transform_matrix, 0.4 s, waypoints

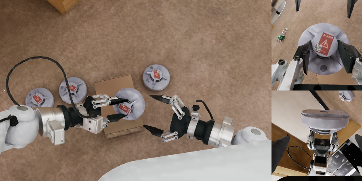R 335 -31 231, 50 85 -16, -67 26 -70, 97. L 354 30 226, 14 -88 -45, -72 22 -65, 45. Camera 102 37 1192, 30 -5 -95, -16 -99 0
right matrix: 0.548 -0.670 0.502 0.335 -0.459 0.261 0.849 -0.031 -0.700 -0.695 -0.164 0.231; gripper: 0.097
left matrix: -0.678 -0.722 0.136 0.354 -0.415 0.223 -0.882 0.030 0.607 -0.654 -0.451 0.226; gripper: 0.045

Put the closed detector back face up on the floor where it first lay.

right matrix: 0.549 -0.674 0.495 0.332 -0.461 0.250 0.852 -0.032 -0.697 -0.695 -0.174 0.228; gripper: 0.098
left matrix: -0.502 -0.849 0.163 0.378 -0.523 0.148 -0.840 -0.039 0.689 -0.507 -0.518 0.234; gripper: 0.000
